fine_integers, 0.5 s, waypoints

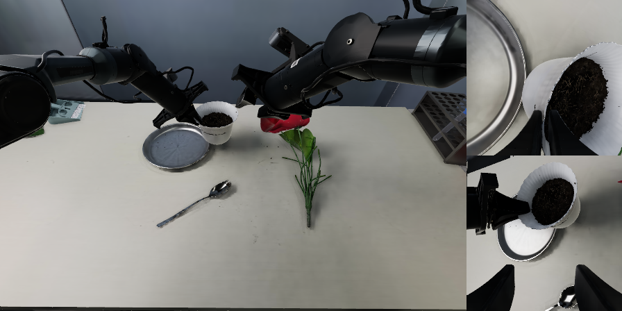R 380 -45 231, 52 48 -71, 7 -85 -52, 45. L 497 90 110, 29 -50 -82, 23 -79 56, 5. Camera -12 -2 487, 70 -1 -71, 0 -100 2
37984,-4471,23139,-24833,1136,-7283,4482,49723,9006,10980,25187,4155,2835,527

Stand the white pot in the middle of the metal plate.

47578,4096,12935,-25180,798,-4097,3156,48575,20607,11178,24997,4127,3283,0
